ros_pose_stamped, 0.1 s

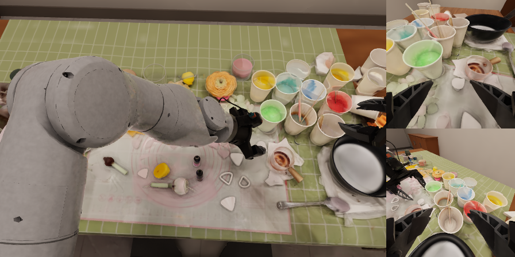R 447 -385 166, 56 57 -61, 71 -70 0, 78. L 434 -165 56, 19 -69 -70, -97 -26 -1, 78. Camera 119 14 748, 44 1 -90, 3 -100 0
right_pose: {position: {x: 0.4474, y: -0.3850, z: 0.1665}, orientation: {x: -0.827, y: -0.348, z: -0.408, w: 0.172}}
right_gripper: {position: 0.0775}
left_pose: {position: {x: 0.4339, y: -0.1653, z: 0.0561}, orientation: {x: 0.731, y: -0.563, z: 0.309, w: 0.231}}
left_gripper: {position: 0.0776}

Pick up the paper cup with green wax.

right_pose: {position: {x: 0.4475, y: -0.3852, z: 0.1664}, orientation: {x: -0.827, y: -0.347, z: -0.407, w: 0.171}}
right_gripper: {position: 0.0788}
left_pose: {position: {x: 0.4412, y: -0.1641, z: 0.0677}, orientation: {x: 0.743, y: -0.534, z: 0.333, w: 0.228}}
left_gripper: {position: 0.0788}
